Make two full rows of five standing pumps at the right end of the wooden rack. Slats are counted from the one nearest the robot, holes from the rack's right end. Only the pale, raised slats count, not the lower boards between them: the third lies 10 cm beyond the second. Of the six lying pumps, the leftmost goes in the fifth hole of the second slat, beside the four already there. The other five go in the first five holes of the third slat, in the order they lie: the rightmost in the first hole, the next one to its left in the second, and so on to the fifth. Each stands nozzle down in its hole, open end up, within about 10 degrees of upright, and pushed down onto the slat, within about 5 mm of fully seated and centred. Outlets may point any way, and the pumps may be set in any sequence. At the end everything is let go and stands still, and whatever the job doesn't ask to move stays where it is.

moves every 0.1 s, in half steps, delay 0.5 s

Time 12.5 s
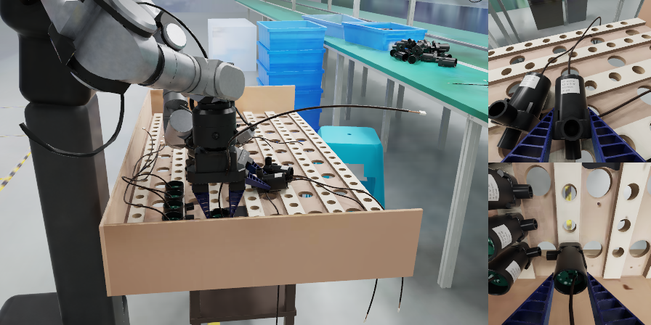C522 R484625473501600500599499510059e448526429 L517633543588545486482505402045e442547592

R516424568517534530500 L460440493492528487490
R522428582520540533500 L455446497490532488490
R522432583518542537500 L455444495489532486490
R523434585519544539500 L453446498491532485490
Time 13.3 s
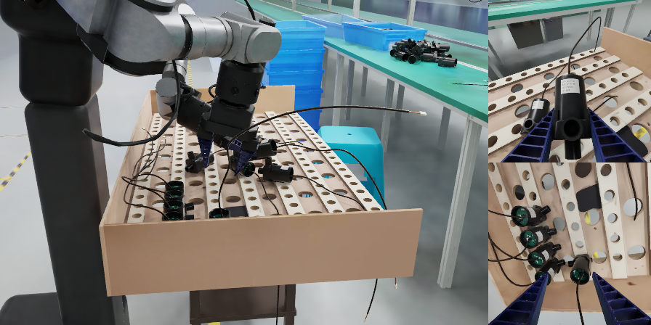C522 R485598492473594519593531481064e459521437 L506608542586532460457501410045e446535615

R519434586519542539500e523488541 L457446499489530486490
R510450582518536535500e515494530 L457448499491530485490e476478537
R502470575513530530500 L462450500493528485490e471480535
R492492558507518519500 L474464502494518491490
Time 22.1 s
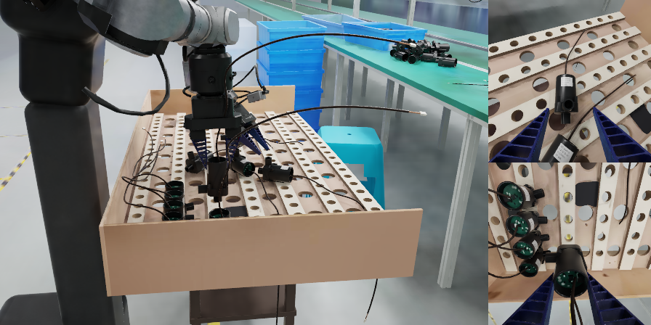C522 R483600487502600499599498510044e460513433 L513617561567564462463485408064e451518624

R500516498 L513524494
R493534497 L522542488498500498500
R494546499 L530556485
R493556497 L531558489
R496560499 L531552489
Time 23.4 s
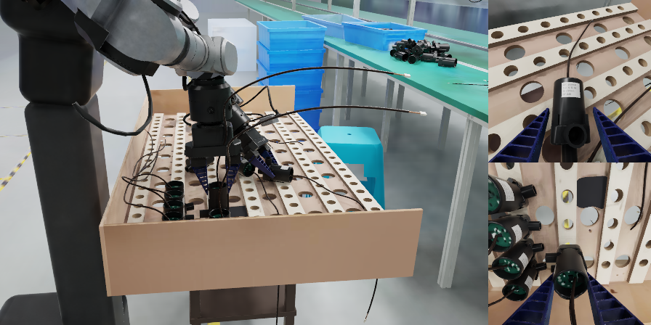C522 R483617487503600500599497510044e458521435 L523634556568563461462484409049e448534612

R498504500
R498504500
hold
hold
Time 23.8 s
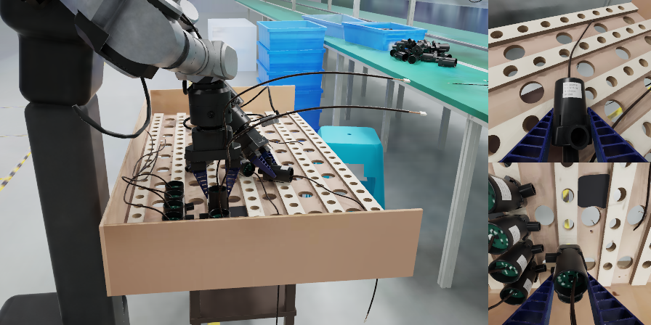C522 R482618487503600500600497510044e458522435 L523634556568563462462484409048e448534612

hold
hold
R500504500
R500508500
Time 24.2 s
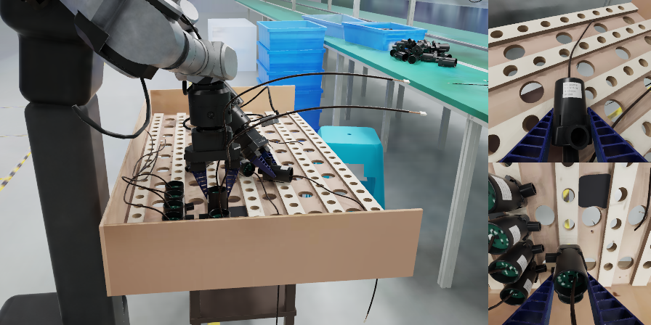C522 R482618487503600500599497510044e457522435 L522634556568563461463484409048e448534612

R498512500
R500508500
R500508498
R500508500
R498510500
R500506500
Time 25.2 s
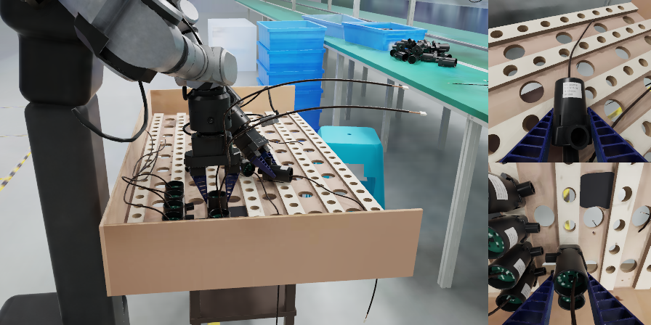C522 R482622487503600500599497510044e457524436 L522634556568563461462484409048e448534612

R500506498
R500510500
R500512500
R500508500
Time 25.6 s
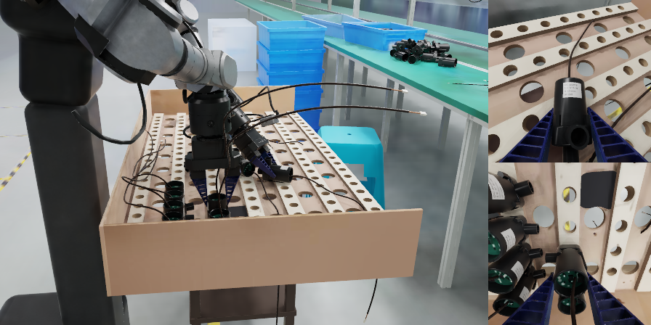C522 R482623487503600500599497510044e457525436 L522634556568563461462484409048e448534612

hold
R500500500
hold
hold
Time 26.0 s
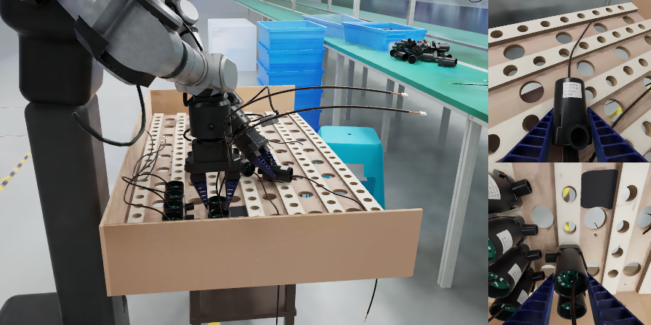C522 R482625487503600500599497510044e457525437 L522634556568563461462484409048e448534612

hold
R500500500500500500519 L500488500
R500498500500500500519 L500474500
R500480500500500500521 L504446497
R500462500500500500506 L501426494
R508430513505508507500 L487418484494508491490
R509410527511514514500 L472422476491514485490
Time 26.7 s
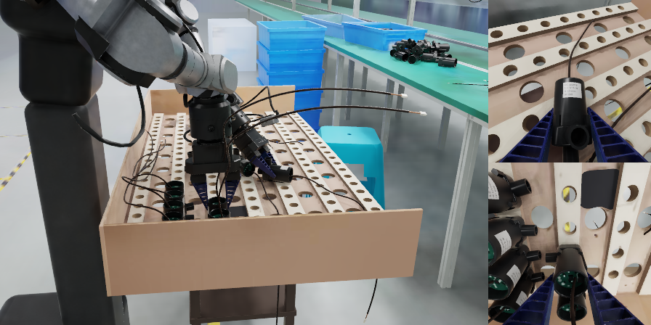C522 R482625487503600500599497510044e457525437 L522634557567563462463484409048e449532613

R524404549516524524500 L451434476489518482490
R523412563522534535500 L442436469488522476490
R532416572525542540500 L434442471486522476490
R530418572525544542500 L436440470484522476490
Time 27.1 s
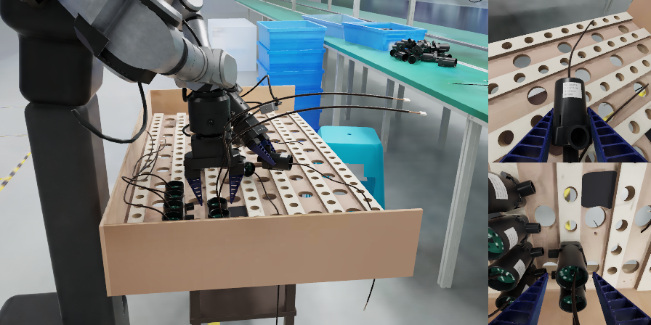C522 R481618487499600501600501507064e458522436 L521620556568561460460485410048e450525619

R533418574527544542500e524508545 L441440473485522474490e444518538
R528418572528542544500e522510547 L441442473485522474490e448514531
R527420575528544544500 L439442474486520476490
R529420574526544544500 L441440473486520476490
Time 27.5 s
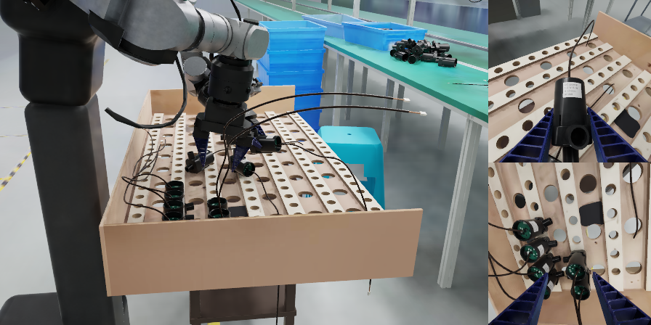C522 R483600500476595519595527487064e463518440 L510607551570546444444487419048e443523629

R518436572523538539500 L441444473486522476490
R510450571520532533500 L443448477488522476490
R499478555514520520500 L459462485491514483490
R492500538508510511500 L474472490494510489490e483504507
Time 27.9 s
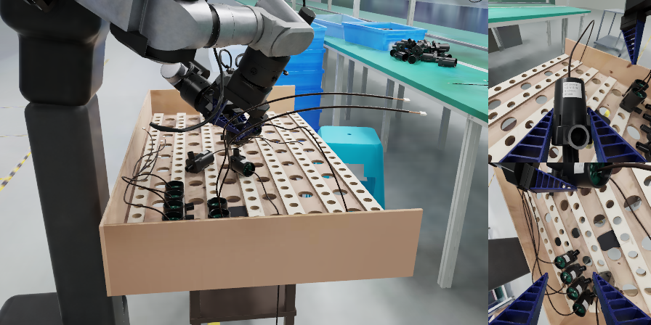C522 R488581518456574550570564467064e468519450 L495593544565524428427492432048e434525636

R493502517503504506500 L489484494497504494490e485506507
R499496506 L502496500
R502496500 L504496497
R502496500 L504496497
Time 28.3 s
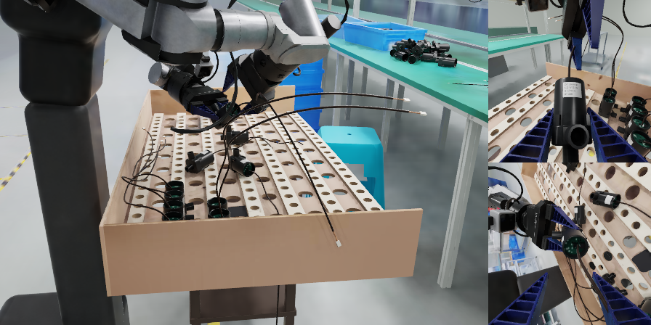C522 R490574529454559566550579464064e470521455 L485585540557510419418498442048e431525638

R502496500 L502496498
R502496500 L502496498
hold
hold
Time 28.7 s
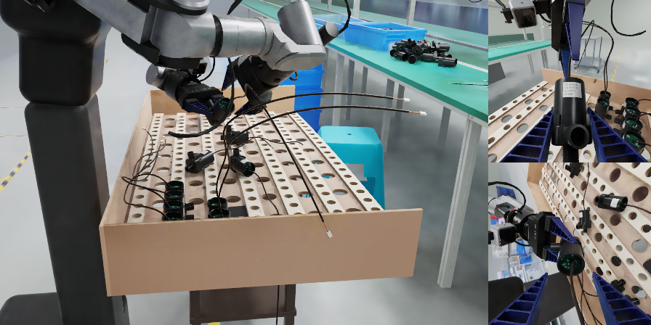C522 R489575532454557568547580464064e469522456 L483583540556508418417500444048e430525639

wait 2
R495506505498500500494
R492510512498502502494
R483522521496502503494
R476530526
R477524522
R484518515
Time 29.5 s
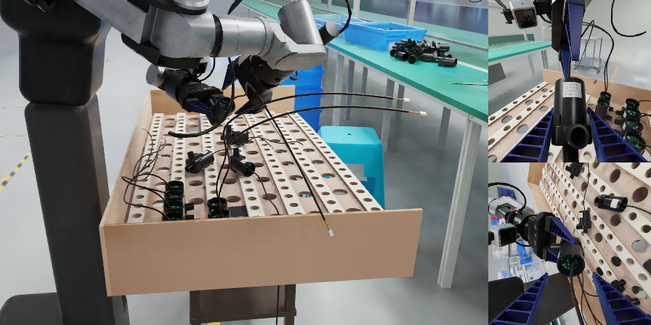C522 R489574532454557568546581463061e469523456 L484583539556507418417500444048e430525639

R491510510500500502460
R495506505500500502460
R496502503500500502460
R496502503500500502460
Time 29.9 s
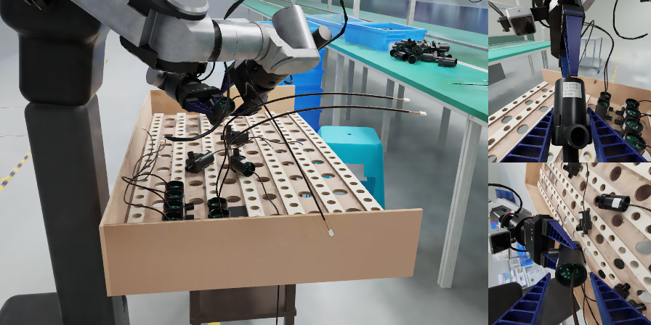C522 R486578536455558568545580462057e469524457 L484583539556507418417500444048e430525639

R496502503500500502460 L500500502500500500531
R496500503 L500500502500500500531
R503492491 L492500513500500500526
R513486480 L484498527500500500507
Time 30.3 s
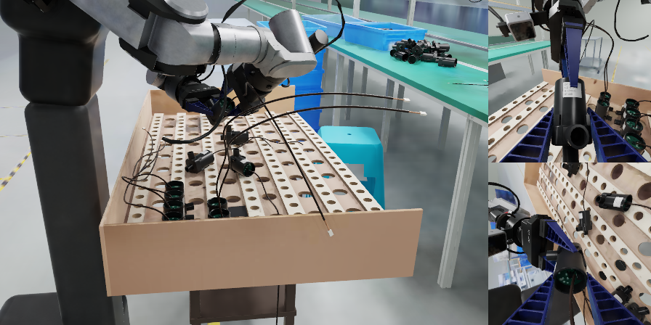C522 R486579537454558568545581461043e468525457 L484583539556508418417499444048e430525639

R520484462494492491490 L464500553e463480531
R521484454491486483490 L451498569e450472539
R510504450485474472490 L464516575510500509500
R497522448480464463490 L477528571518500513500
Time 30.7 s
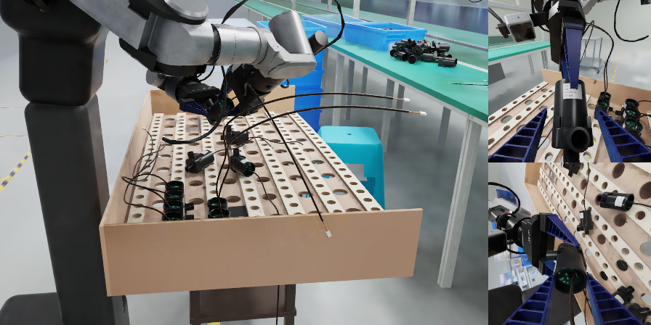C522 R485579537454557568544581462043e469525457 L483582540556507418417500444077e428524640

R489528449477460459490 L502550562534502519496
R490530451477458457490 L521568551543502525500
R488532451476456455490 L536570547545502527495e509468507
R488532451476456455490 L536572547545502529500e514480500
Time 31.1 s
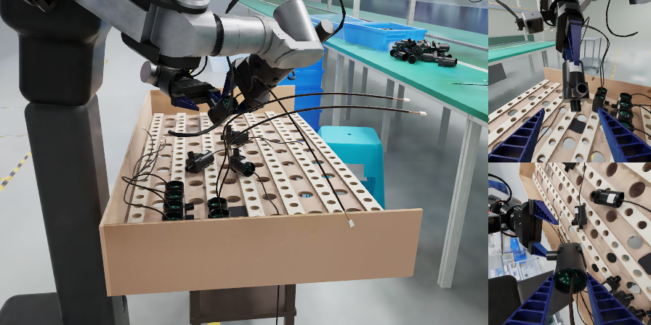C522 R488578528454566559557573462043e470521455 L476583553556510418417499444077e423519645

R488532451477458457490 L541570550547500527500
R488534451477458459490 L541572550547502527500
R487542445477460461490 L538568544543502527500e533526478
R484550442480464463490 L540566546543500525500
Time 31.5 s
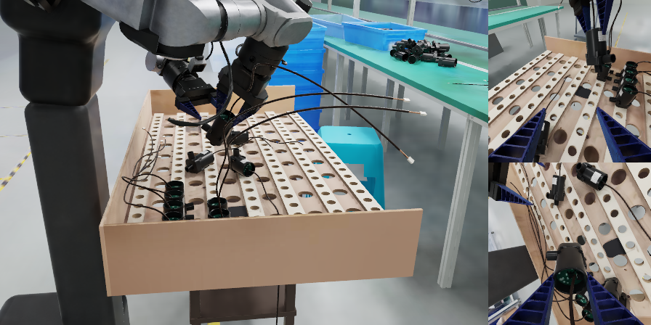C522 R486585517464587533585545473043e470517450 L479596564550542424416500445073e423511648

R481544450485474474490 L532548535532500519500
R484534464489482486490 L522532525520500511500
R495518481495492493490 L507518517511500506500
R497506492 L501506508
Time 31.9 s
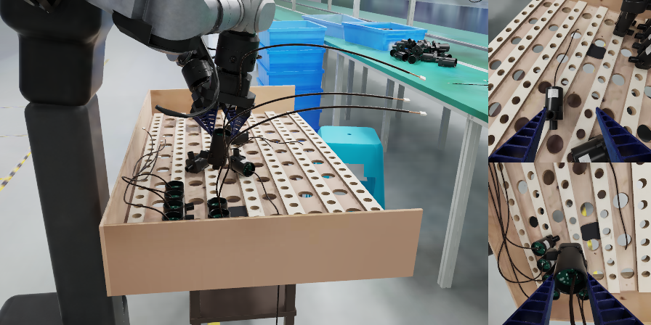C522 R484593507487599509599513495043e468515446 L486612574536574444415501447072e427512646

R504500497 L499502504
R504498499 L499504504
R504498497 L496504503
L496504503
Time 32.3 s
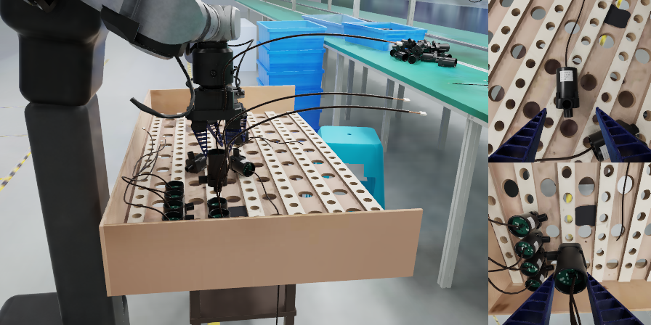C522 R481600499499600500600501509043e466516442 L491619579528586457415502448072e434514642

hold
hold
hold
hold
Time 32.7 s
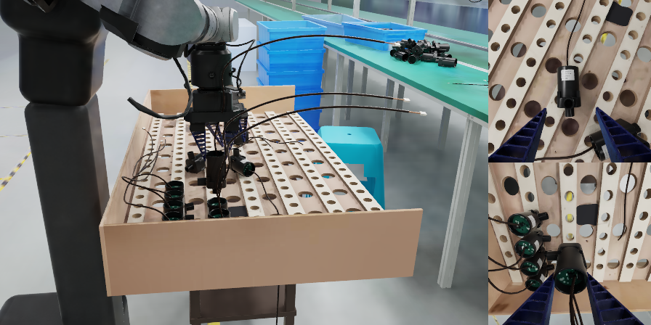C522 R481600499500600500600500509043e466516442 L491619579528586457415502447072e435514641

R500514502 L503512495500498500492
R500530502 L509522490500498500492
R494562501 L515538483498498502495
R494582499 L523550478
R489582498 L523550478
R493572497 L521546480500496500500
R496554499 L514536487
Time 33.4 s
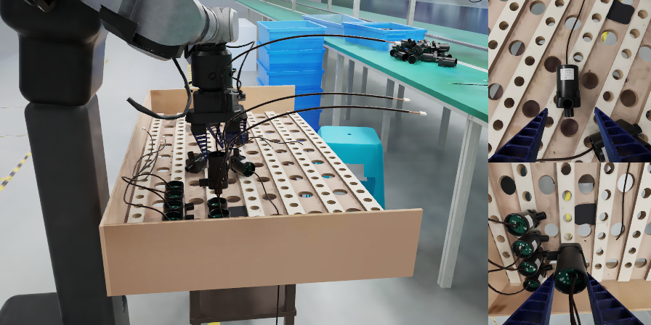C522 R482603499501600500600499509043e465518443 L491622578528586457415501447065e436517639

R496540499 L509524492
R498528500 L506510499500500498460
R496520499 L502502500500500498460
R498510500 L502500502500500500460
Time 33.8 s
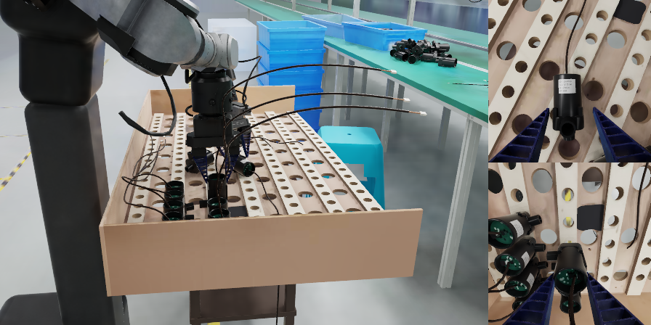C522 R481618499501600500600499509043e463524445 L495631573527586457416500446064e439523633

R496504501 L500500502500500500460
R496504501e492510499 L502500502500500500460
R496504501e492510499 L502500502500500500460
R496504501
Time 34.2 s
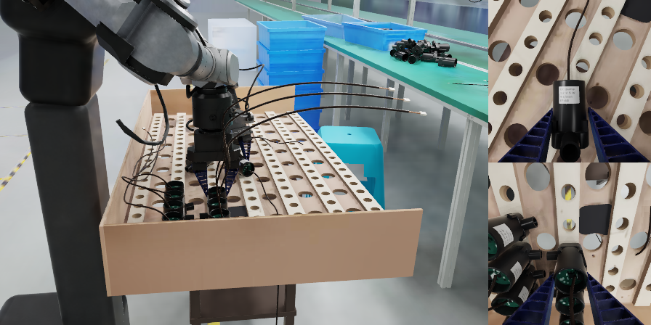C522 R481624499500600500600500508043e462527446 L496634572528586457416500446045e440526630

R496504501
R496504501
R496504501
R496504501500502502519 L500490502
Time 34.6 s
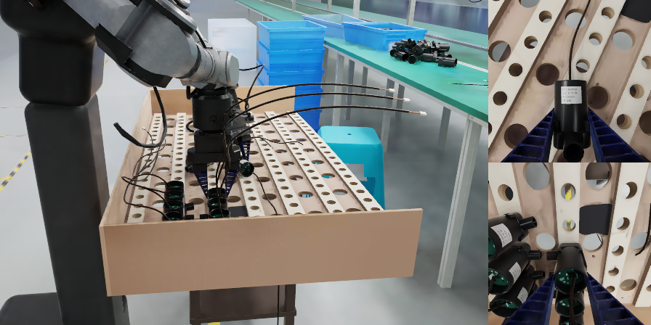C522 R481624499500600500600500508043e462528446 L496634572528586457416500446045e440526630

R496502501500502502519 L500480502
R496486501500500502520 L502456498
R498468502500500500506 L503436493
R505438507503506506500 L502428486495500497490
R506420513508512511500 L496428476493502495490
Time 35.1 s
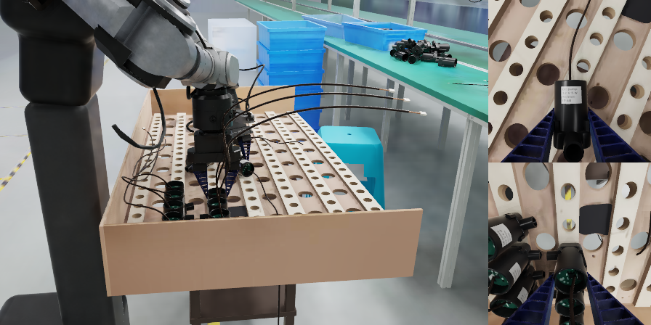C522 R481624499500600500600500508044e461528446 L496634572528586457416500445045e440525631

R519418527514524520500 L488434464487502492490
R517424538515532530500 L488436453482500487490e466496526
R527428540518540534500 L481442448480500487490e460508525
R526432544520542537500 L479442445478500488490
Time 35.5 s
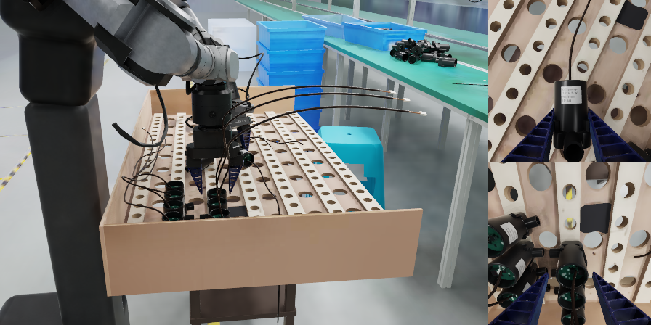C522 R480615500496600501600504505064e463525445 L495622572528585457417500445045e438520636

R528434544520542537500 L481442446477500486490
R526434546521542539500 L479442447477500486490
R526434544519542539500 L481442446478500488490
R526434544519544539500 L481440446478500488490
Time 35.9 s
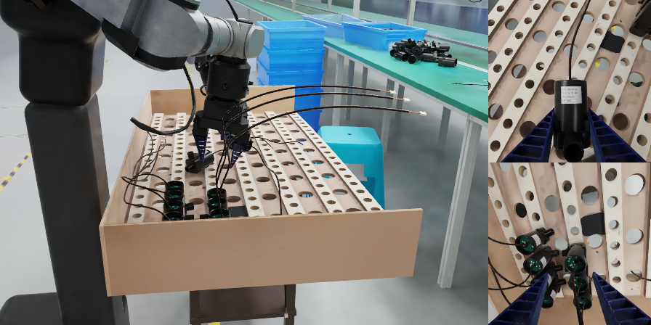C522 R482602506478597514596524486064e466520446 L493612565534579449417500445045e433518640

R524432545521544539500 L481440448477500486490
R523434543521542539500 L479440449475498486490
R516450546518536534500 L481442448478498488490
R506466550515532530500 L482446452480500489490
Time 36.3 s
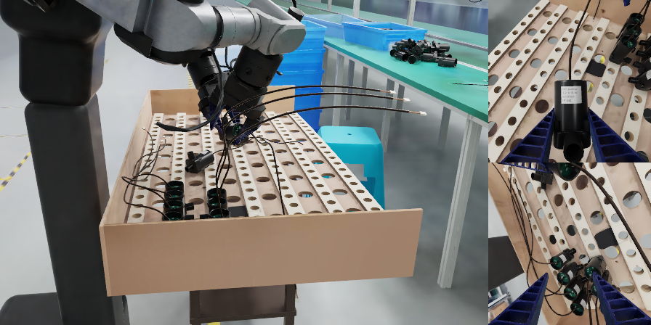C522 R486588516459583537577553465064e469519451 L489601555542566438417500445045e425521644

R495488541509520519500 L488458464484500490490
R491506530503508508500 L492470475489500494490
R491504518 L496482487493500497490
R495500507 L499488494
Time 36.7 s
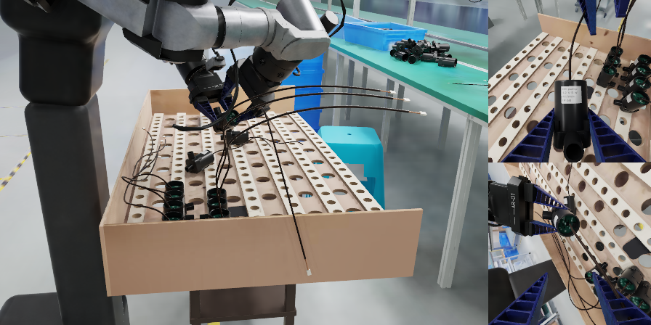C522 R490575525453564561547576456064e470520455 L486590545548552429417500444045e417526644

R500500500 L501492496
L501492496
L502492498
L502492498
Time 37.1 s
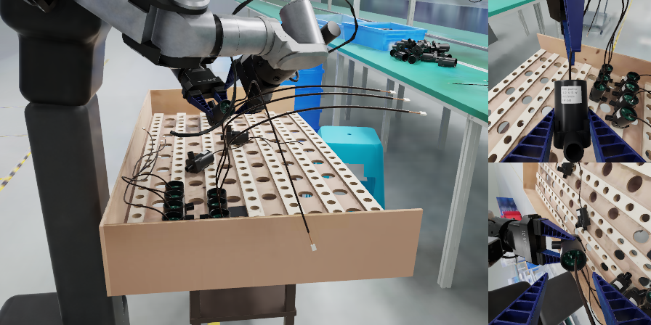C522 R489574532454558567537582455064e470522456 L484585541550544426417499444045e412530643

L502494498
hold
hold
hold
hold
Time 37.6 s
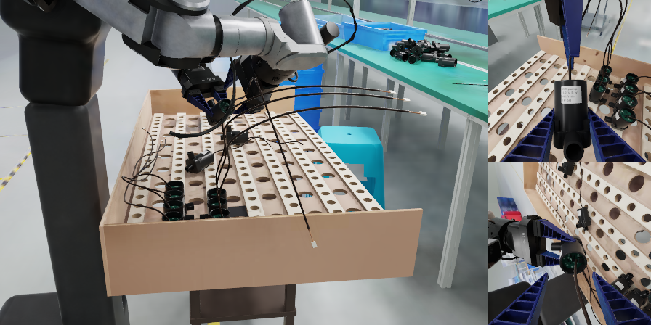C522 R489574532454558567536582455064e470522456 L484584540550544426417499444045e412530643

R495506507501502504494
R492514512501502508495
R485524521501504508494
R480530526501504508500
R481524521
R488518514
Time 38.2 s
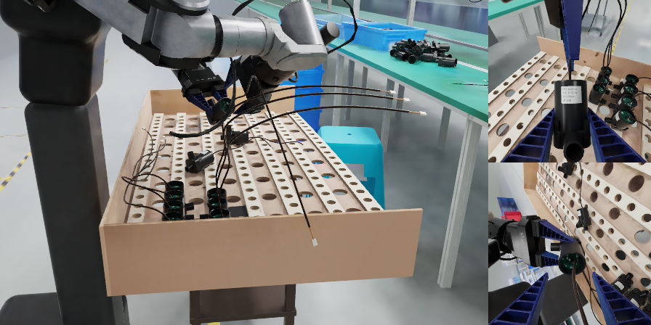C522 R489575532453557568535582455061e469524457 L484584540550544425417499444045e412530643

R495510507500500500460
R497504505500500500460
R500500502500500500460
R498500502500500500460
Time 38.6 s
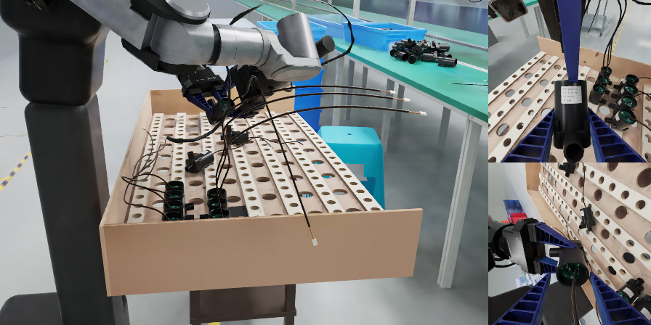C522 R486579537452554569531584456057e469526459 L484584540550544425417499444045e412530643

R498500502500500500460 L500500500500500500533
L498500500500500500533
R505494493 L490492514500500500528
R510490486 L480486528500500500508
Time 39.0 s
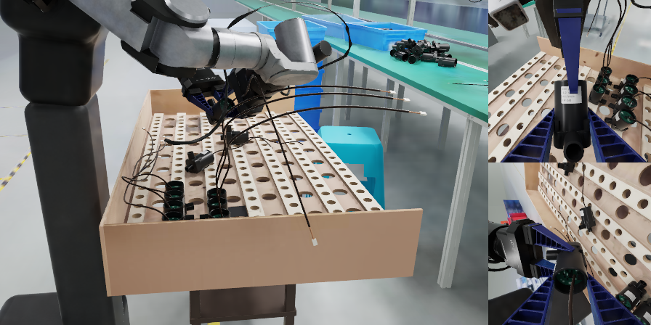C522 R485580537452554569531584456043e468527460 L484584540550544425417499444045e412530643

R518482475499498496490 L471476554500498502500
R523478466499496492490 L463468571501496504500
R517490467493486485490 L469486570502482510500
R508504474490478477490e516466497 L475506559501468518500
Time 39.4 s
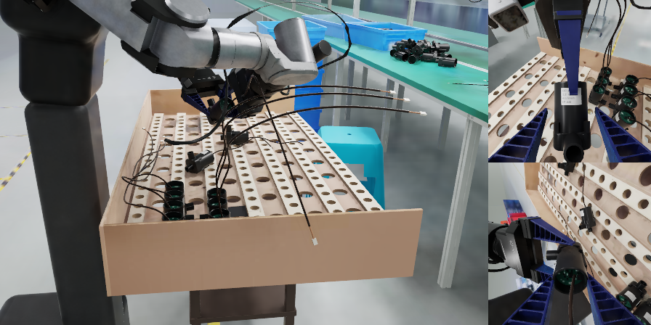C522 R485580537452554569531584456043e469526460 L483583541550543425417499444077e410527645

R499512480487472472490e515466495 L483532545502454526500
R495520481484470468490 L492548536503446530500
R493520483484468468490 L491552530499442533500
R493520483484468468490 L489552532501440532500
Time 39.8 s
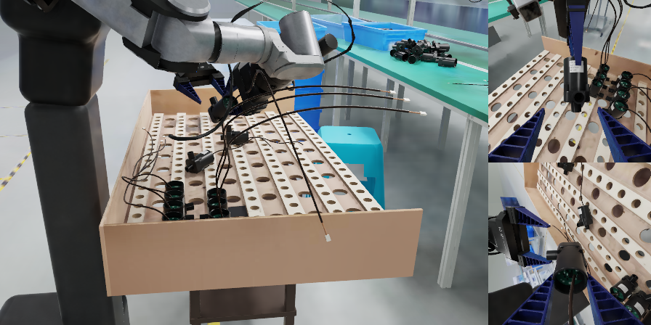C522 R488577531452558565538581455043e470523459 L478578553553545428421497439077e401521648

R493520483486468468490 L487552531501442532495
R493520483486468468490 L484552527501442532495
R493520483484466468490 L482556527501442532495e481570390
R493518485485466470490 L477556522499444533500
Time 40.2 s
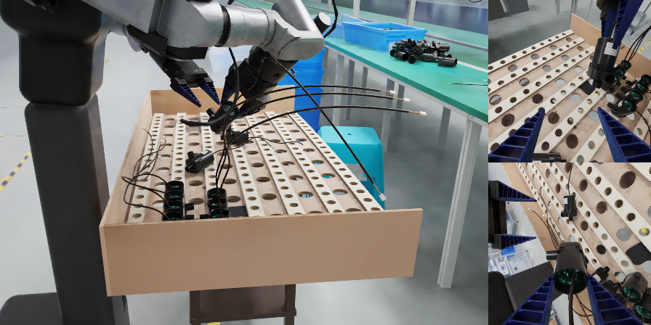C522 R487582527454576546566564459043e472518458 L476588563566561456456483412077e384535637

R493518485487468470490 L474558527502444534500
R495520483486468468490 L474556525501444532500
R493522481484468468490 L472556525501442532500
R490524479484468468490 L468558526502442534500
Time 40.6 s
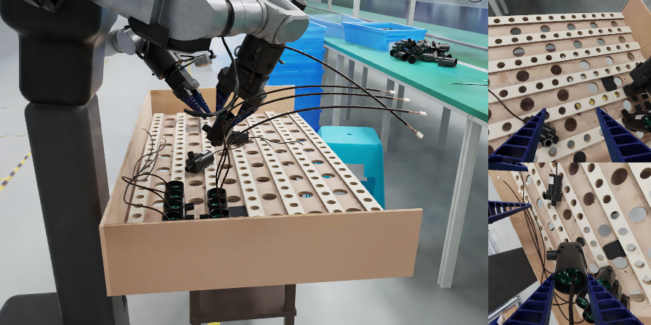C522 R485586524463588529584545470043e473515457 L474597569565574482496480402072e378549619

R485534470487470470490 L470554525503446532500e554518460
R480540463487470474490 L470550525503448530500e558512480
R478538465491478481490 L475536518504464522500
R482528475494486489490 L478526512501476516500
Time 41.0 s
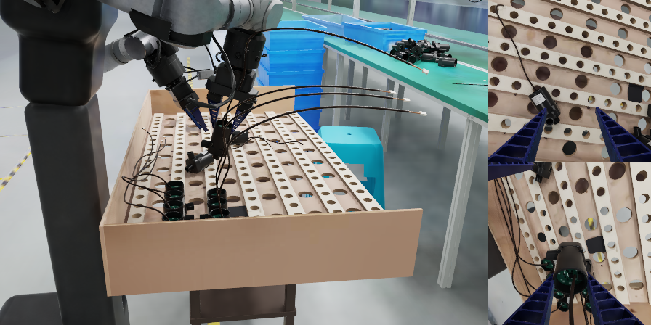C522 R484591520480597512597522487043e473514457 L468608574547588507542484410071e381558600

R491514485497494494490 L485514507501488508500e513500508
R497504494 L494504503e509500517
L496502501
L496502501
